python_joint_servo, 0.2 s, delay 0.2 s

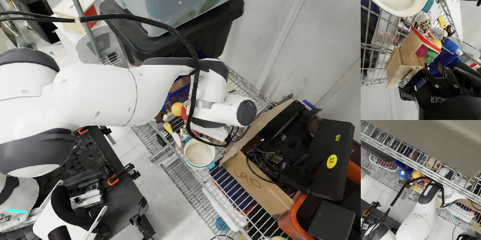R joints -31 55 18 -77 32 120 -74, 721 -78 142, 13 65 -75, -63 64 45, 41. Camera 367 -444 855, 30 42 -86, 81 -58 0
arm.servo_j([-0.534, 0.954, 0.306, -1.345, 0.561, 2.091, -1.300])
arm.gripper.move(0.041)

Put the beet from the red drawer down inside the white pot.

arm.servo_j([-0.517, 1.011, 0.323, -1.340, 0.602, 2.152, -1.346])
arm.gripper.move(0.042)
